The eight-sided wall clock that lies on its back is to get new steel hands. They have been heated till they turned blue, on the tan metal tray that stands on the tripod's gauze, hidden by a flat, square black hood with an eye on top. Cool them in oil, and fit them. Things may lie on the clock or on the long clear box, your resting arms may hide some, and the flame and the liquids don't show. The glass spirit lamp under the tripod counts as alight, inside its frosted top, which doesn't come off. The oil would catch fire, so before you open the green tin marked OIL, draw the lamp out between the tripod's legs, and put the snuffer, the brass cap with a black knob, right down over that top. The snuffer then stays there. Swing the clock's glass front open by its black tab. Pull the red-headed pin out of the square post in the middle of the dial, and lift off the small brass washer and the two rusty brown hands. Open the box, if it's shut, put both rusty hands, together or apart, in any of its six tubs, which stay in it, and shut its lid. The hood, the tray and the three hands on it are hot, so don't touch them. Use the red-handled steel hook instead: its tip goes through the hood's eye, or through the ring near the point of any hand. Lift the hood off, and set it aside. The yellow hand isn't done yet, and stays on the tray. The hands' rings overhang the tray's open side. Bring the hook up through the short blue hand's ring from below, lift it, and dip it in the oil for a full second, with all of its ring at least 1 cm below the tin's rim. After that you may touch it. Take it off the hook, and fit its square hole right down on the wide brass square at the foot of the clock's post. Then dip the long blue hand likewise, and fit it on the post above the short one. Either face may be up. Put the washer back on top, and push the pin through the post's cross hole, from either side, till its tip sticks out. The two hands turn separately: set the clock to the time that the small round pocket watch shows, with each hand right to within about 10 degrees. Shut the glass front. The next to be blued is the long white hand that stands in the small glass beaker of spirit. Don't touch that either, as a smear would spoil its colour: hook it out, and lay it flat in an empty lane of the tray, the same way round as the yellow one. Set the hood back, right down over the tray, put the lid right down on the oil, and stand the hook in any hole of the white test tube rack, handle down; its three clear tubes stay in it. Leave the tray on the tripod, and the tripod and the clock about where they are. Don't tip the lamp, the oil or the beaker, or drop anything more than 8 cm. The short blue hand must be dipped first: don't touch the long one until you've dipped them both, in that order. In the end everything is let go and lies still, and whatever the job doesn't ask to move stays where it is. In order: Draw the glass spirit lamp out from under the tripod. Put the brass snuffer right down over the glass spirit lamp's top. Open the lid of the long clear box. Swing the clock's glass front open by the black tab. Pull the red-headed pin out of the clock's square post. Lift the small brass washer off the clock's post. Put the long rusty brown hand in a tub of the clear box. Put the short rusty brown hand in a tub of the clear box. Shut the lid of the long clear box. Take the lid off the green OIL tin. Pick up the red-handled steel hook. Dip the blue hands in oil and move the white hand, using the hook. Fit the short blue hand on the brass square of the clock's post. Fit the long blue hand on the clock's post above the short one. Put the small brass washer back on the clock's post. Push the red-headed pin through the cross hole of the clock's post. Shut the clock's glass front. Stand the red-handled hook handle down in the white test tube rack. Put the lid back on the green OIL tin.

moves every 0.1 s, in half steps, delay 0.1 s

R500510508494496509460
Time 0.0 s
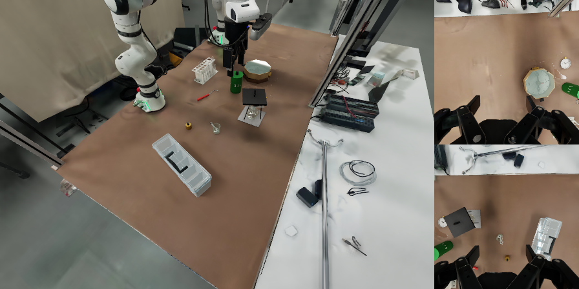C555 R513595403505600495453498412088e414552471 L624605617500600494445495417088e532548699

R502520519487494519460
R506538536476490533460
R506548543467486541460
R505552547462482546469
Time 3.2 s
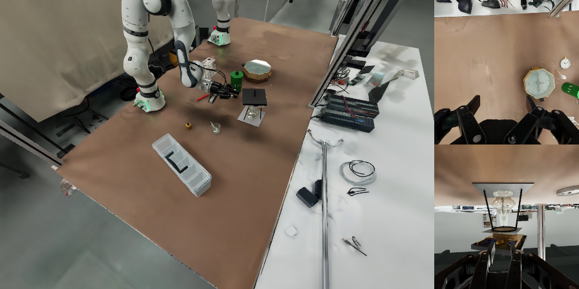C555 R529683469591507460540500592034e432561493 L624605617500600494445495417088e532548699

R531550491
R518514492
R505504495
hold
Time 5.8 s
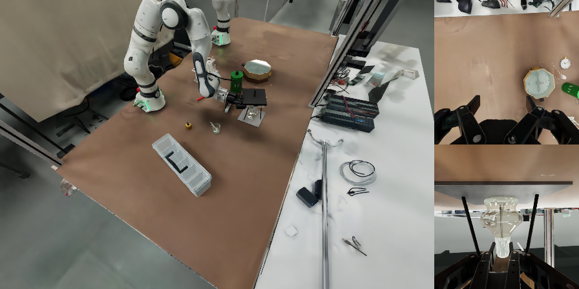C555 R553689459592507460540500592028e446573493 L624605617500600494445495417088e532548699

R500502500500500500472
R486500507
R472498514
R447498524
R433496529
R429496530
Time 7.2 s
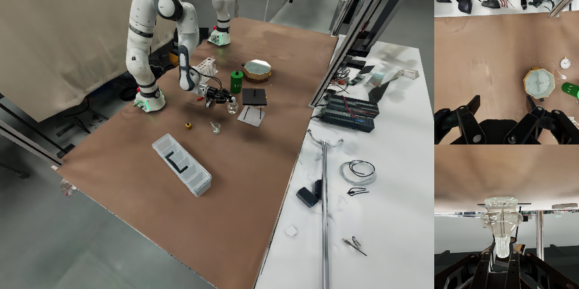C555 R521690473592507461539500592028e438566501 L624605617500600494445495417088e532548699

hold
R500502500500502500520
R500502500500502500520
R500502500500500502520
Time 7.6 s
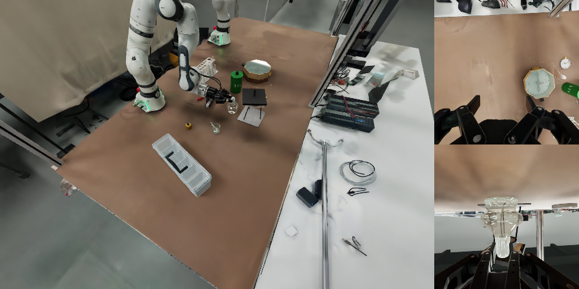C555 R520690473591507460540500592036e439566502 L624605617500600494445495417088e532548699

R500502500500500500512
hold
hold
hold
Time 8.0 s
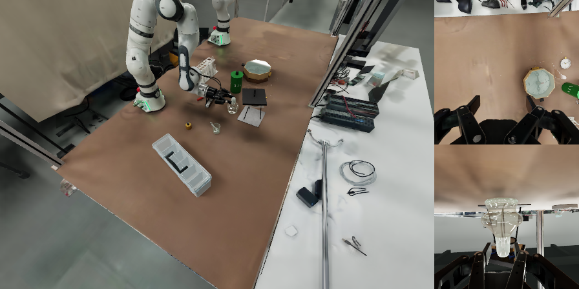C555 R520690473591507460540500592048e437565501 L624605617500600494445495417088e532548699

hold
R484480506
R470458513
R463424516
R468408513
R463436493505516512510
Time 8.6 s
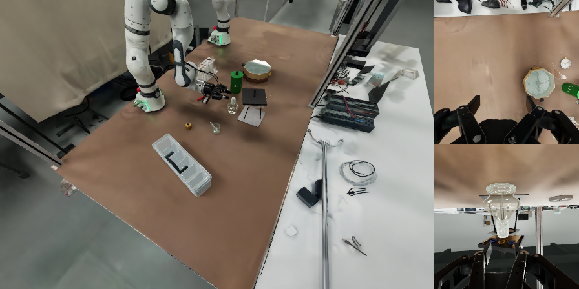C555 R515677476592506460540499592048e426557500 L624605617500600494445495417088e532548699

R452472478510530519510
R445504472515542524507
R440516467516546527500
R435522464521550526500
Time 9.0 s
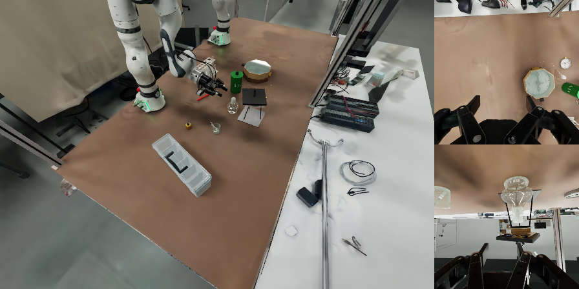C555 R503676469574525438564499577058e410549495 L624605617500600494445495417088e532548699

R437518464523550524500
R433522461525550523500
R435520462528550519500
R435518462529550515500
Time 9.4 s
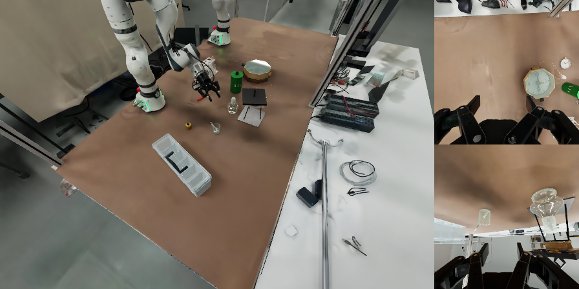C555 R489680461542548423588499547058e403547492 L624605617500600494445495417088e532548699

R434520466532548514500
R436520466532548512500
R434520466533548508500
R436518466534548504500
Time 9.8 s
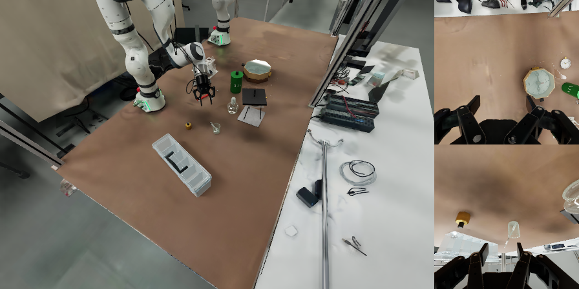C555 R475685453508567426599499510058e398546488 L624605617500600494445495417088e532548699

R436520466534548502500
R436520466535548498500
R438520468534548494500
R438520468533548492500
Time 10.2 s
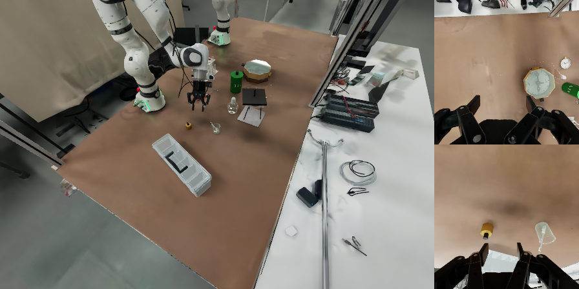C555 R461689445486583447596499472058e392545484 L624605617500600494445495417088e532548699

R440518467531546489500
R451522474526538488500
R458526478521532489500
R474536488514518493500
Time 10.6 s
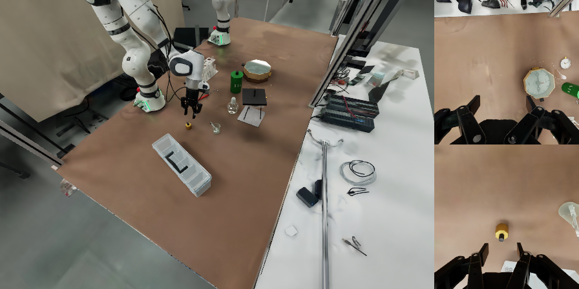C555 R450694438479593469583500444058e388545480 L624605617500600494445495417088e532548699

R490542491507506496500
R499528498
R500508500
R502494499
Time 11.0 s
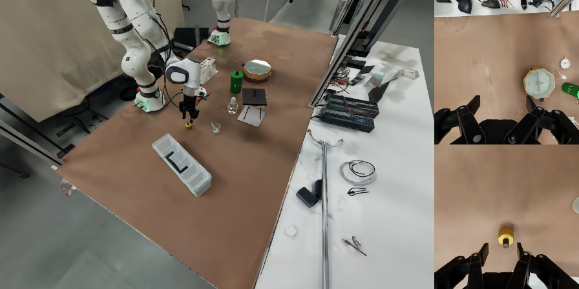C555 R448699437480594473581500441058e392546479 L624605617500600494445495417088e532548699

hold
hold
hold
hold
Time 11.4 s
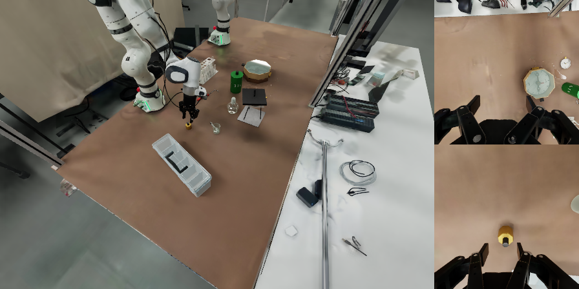C555 R448699437480594472581500441058e393546479 L624605617500600494445495417088e532548699

R502520492500498500500
R503542486500494500500
R501554486
R500548490
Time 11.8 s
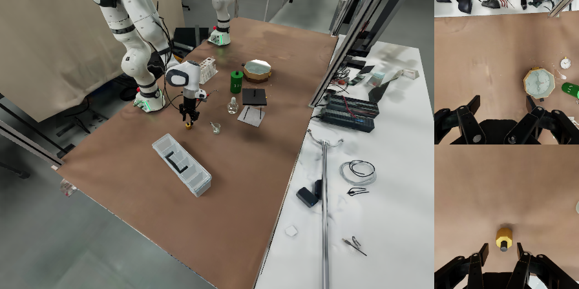C555 R448706436480594472583501444058e399547478 L624605617500600494445495417088e532548699

R501528496
R501518496
R502508499
hold
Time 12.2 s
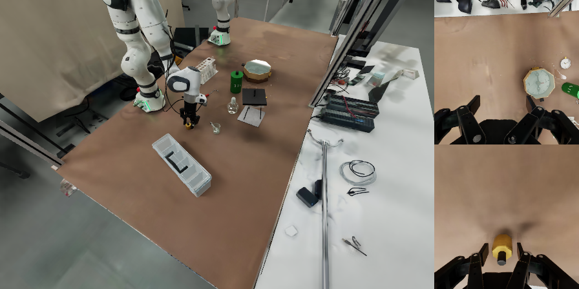C555 R448711435481594472583500444058e408549477 L624605617500600494445495417088e532548699

hold
hold
R500500500500500500460
R500500500500500500460
